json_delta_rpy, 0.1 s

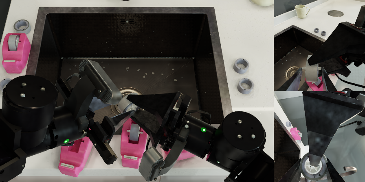R 252 -11 176, 49 87 5, 8 -11 99, 42. L 246 14 183, 48 -78 -41, -85 -53 2, 35. Camera -22 -2 686, 51 -2 -86, -3 -100 1

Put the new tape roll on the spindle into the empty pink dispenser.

{"right": {"grip": 0.35}}
